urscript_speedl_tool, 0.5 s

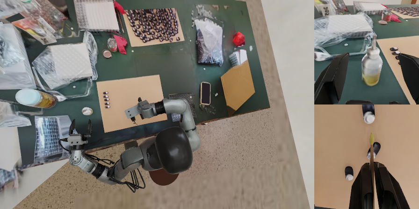R 119 791 54, 1 100 -1, -39 1 92, 4. L -173 728 -15, 3 14 99, 100 -2 -3, 61. Camera 847, 28 95 10, 96 -28 0

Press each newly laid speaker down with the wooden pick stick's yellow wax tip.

speedl(in_tool([-0.039, 0.003, 0.006, 0.00, 0.00, 0.00]), a=5) # right
rq_move(255) # right
speedl(in_tool([0.000, 0.000, 0.000, 0.00, 0.00, 0.00]), a=5) # left
rq_move(63) # left
